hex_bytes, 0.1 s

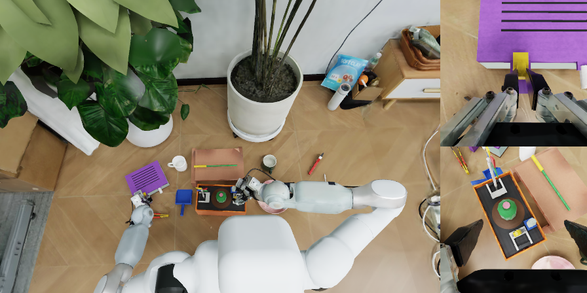R 53 1152 298, -50 82 28, 48 -1 88, 100. L -474 1420 322, -28 82 50, 88 0 48, 10. Camera 1506, -2 91 41, 100 2 0

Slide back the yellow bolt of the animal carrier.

8008008008008008000007E18117DB800800800F86
